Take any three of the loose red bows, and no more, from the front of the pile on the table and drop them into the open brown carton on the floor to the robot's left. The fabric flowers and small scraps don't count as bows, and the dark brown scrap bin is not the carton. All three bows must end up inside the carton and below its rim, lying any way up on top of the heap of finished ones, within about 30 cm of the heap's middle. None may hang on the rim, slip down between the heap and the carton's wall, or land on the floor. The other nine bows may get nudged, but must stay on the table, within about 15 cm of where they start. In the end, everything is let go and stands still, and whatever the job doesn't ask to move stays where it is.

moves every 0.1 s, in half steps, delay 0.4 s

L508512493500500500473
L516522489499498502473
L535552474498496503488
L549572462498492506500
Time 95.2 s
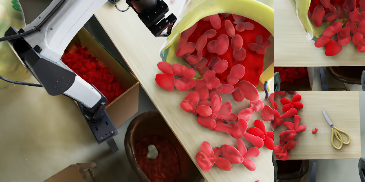C565 R586613239540588526553501415098 L516613357537590523554499416098

L555594451496488509500
L555600451494482511500
L556608457493478512500
L558616461493476515500
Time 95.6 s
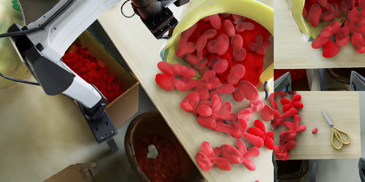C565 R586613239540588526553501415098 L521620354536591521552499415072

L555624467493476515500
L553626470493478515500
L542612482496480512500
L531600489497484510500
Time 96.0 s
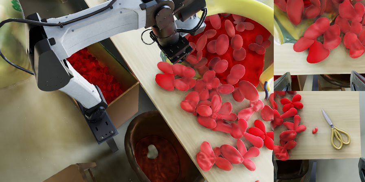C565 R586613239540588526553501415098 L532637345530593518554499416072

L517570498500488507500
L510548500501492506500
L504524501502494504500
L503512500
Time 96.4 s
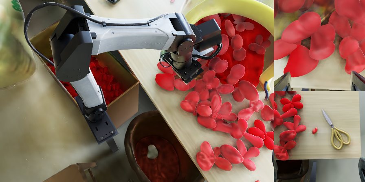C565 R586613239540588526553501415098 L542657340522596516560500420072

L500508500
L501506498
L501506498
L501506498
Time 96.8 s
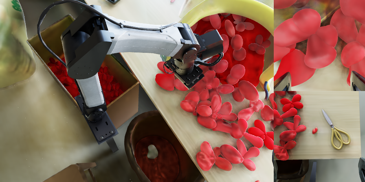C565 R586613239540588526553501415098 L543665340519597516564501423072

L500506500
L499504502
L498502499
L500502500
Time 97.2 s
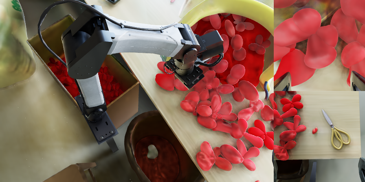C565 R586613239540588526553501415098 L544665340518597517564501423072

hold
hold
hold
hold
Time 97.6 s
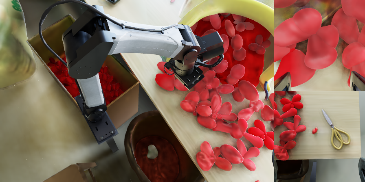C565 R586613239540588526553501415098 L543665340518597518564502423072

L503514502498500499495
L508528506498502499495
L511558508
L515578514
L510582513
L506574512498504503500
L504548511
L501530508
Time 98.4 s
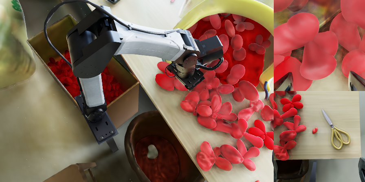C565 R586613239540588526553501415098 L546670341520596518564501423068

L500514507
L500506507
L498502506
L499500504
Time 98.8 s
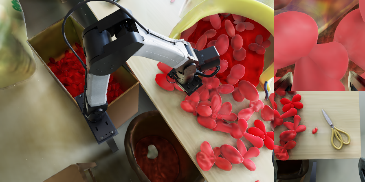C565 R586613239540588526553501415098 L548683342519597518564502423068

L499500504
L499500504
hold
hold
hold
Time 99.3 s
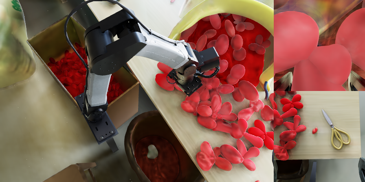C565 R586613239540588526553501415098 L548684343519597518563502423068

hold
hold
hold
L502500501500500500495
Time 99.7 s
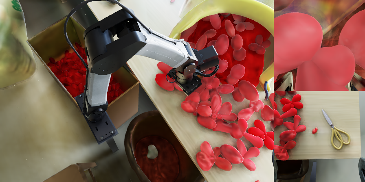C565 R586613239540588526553501415098 L548685343519597518563502422068

L500500500500500500495
L502498501500500500490
L502498501500500500490
L502498501500500500490
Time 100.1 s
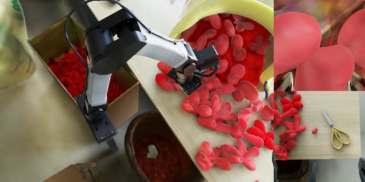C565 R586613239540588526553501415098 L548685343519597517563501422066

L502498501500500500490
L502486501500500500490
L502474501500500500490
L504442501501500498495
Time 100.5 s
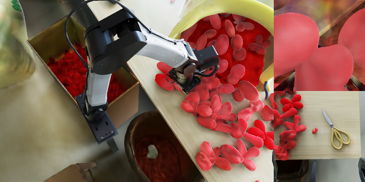C565 R586613239540588526553501415098 L548685343519597517563501422053

L510410503502500494495
L512378501504500488495
L511358498508500483505
L497362490506500482500
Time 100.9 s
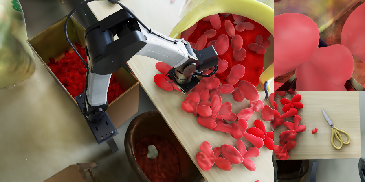C565 R586613239540588526553501415098 L546685343515598516563503422049

L482376481505500484500
L479408479505498486500
L487430480505498486500
L499454484504500488500
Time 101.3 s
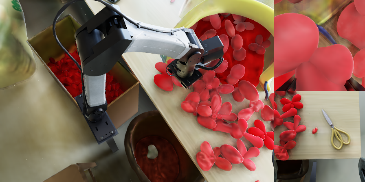C565 R586613239540588526553501415098 L544673342512598515563504422049

L503466492504498491500
L506472495504498491500
L506472495503498492500
L506472495503498492500
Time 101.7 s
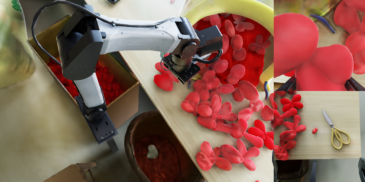C565 R586613239540588526553501415098 L539660339515598515562503422049

L508472496504498491500
L510474497504500491500
L504480501503500492500
L503490502
hold
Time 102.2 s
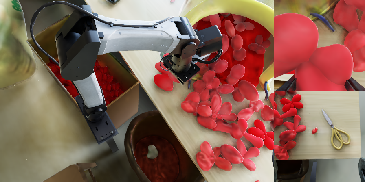C565 R586613239540588526553501415098 L539659339515598515563503422049

hold
hold
L490492510500498500500
L478484519500494500500
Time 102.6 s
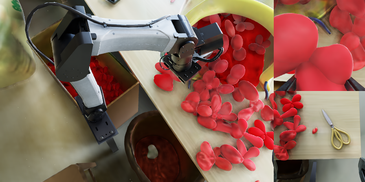C565 R586613239540588526553501415098 L540656338519597517563501422049

L446460542500488500500
L419442564501482498500
L397430582502476497500
L387430585502476497500
L380440585501474498500
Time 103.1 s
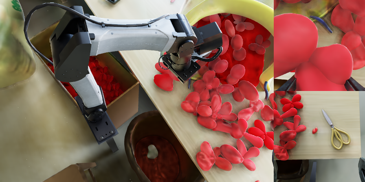C565 R586613239540588526553501415098 L537654339518597517564502423049

L378450583501474498500
L375464581500474497500
L372472579498474499500
L369490576498474499500
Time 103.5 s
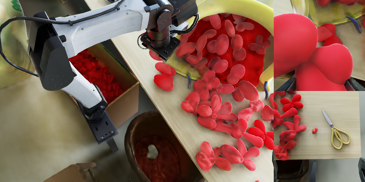C565 R586613239540588526553501415098 L519642354514596523578503437049

L370502575500474497500
L371524573498474496500
L375540575498474496500
L379572569495472496500
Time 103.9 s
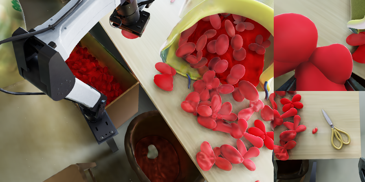C565 R586613239540588526553501415098 L495635369508596528591504458049

L384598563491472496500
L394628547486472495500
L401646540485470493500
L415662528484470491500
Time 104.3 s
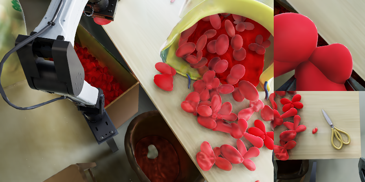C565 R586613239540588526553501415098 L471635384502594535598505482049

L424672520484468491500
L438682508486468489500
L446688502486466489500
L454694490484468491500
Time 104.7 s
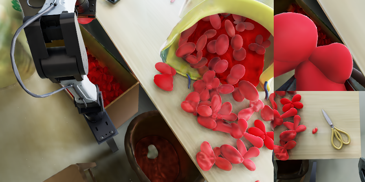C565 R586613239540588526553501415098 L451650397494593537600505503049

L461696485484468491500
L469700479482476491500
L473700472482484491500
L481700468483492492500
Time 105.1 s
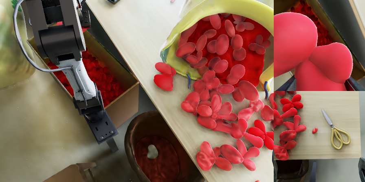C565 R586613239540588526553501415098 L439675405490592538598503519049

L489698462483496492500
L497680458483498492500
L502656461483498492500
L501608476489500494500
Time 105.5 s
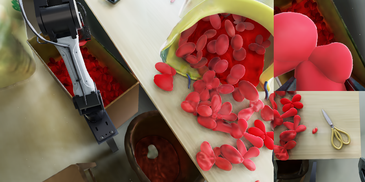C565 R586613239540588526553501415098 L433703410487592537596502530049

L498572486495500496500
L498544483
L500532480495500496500
L501528476494500495500
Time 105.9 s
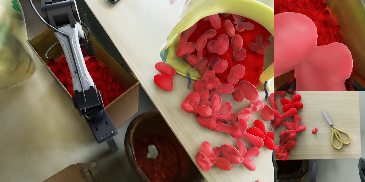C565 R586613239540588526553501415098 L432730407488594532595502531049

L501526476494500495500
L501528476494500495500
L501528476494500495500
L501522478492500497500
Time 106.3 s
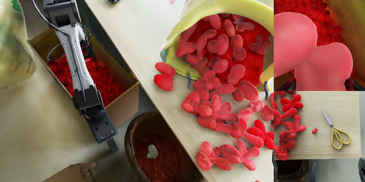C565 R586613239540588526553501415098 L432733409488594533595502531049

L503512487
L503506492
L504504495
L504504495
L502502497
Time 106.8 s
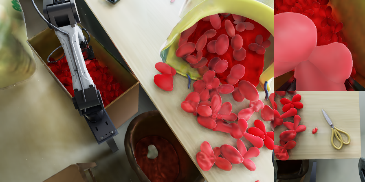C565 R586613239540588526553501415098 L432736406488594530595502532049

hold
hold
hold
hold
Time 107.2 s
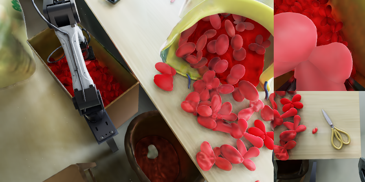C565 R586613239540588526553501415098 L432737406488595530595502531049

hold
L500500500500500500540
L500500500500500500540
L500500500500500500530
L500500500500500500511
L500500500500500500505
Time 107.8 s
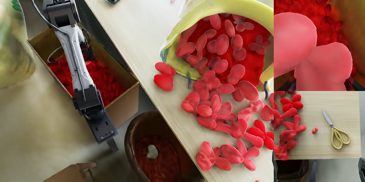C565 R586613239540588526553501415098 L432737406489595529595502531058

hold
hold
hold
L500482500
